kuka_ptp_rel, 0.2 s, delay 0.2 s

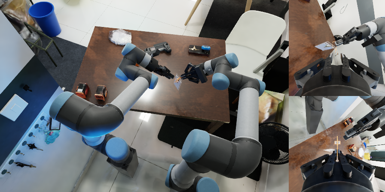R joints -178 -80 93 -94 -48 -160, 519 65 247, -13 67 -73, 41 71 57, 4. L joints -184 -90 117 -133 -149 0, 474 140 267, 9 -86 -50, -28 -50 82, 30. Camera -133 31 1195, 41 18 -89, 40 -91 0

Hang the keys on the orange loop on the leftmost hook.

R: GRIP(0.0)
L: PTP_REL {A1 -1.04, A2 1.02, A3 0.80, A4 -3.16, A5 -0.25, A6 -0.38}
L: GRIP(30.0)
